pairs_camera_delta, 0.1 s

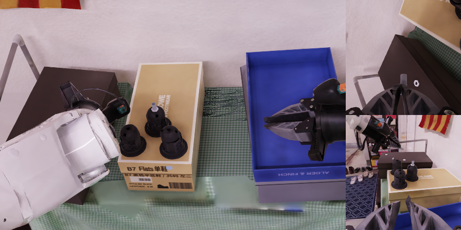R 169 20 912, -85 8 53, 28 -77 57, 15. L -167 -5 1019, -12 -21 97, 42 88 24, 7. Camera 957, -14 -61 -78

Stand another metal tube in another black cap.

R: position x=+0 y=+0 z=+0 rotation rx=+0.0 ry=+0.0 rz=+0.0 grip=+1 | L: position x=+5 y=+2 z=-6 rotation rx=+1.1 ry=-1.5 rz=+9.3 grip=-7
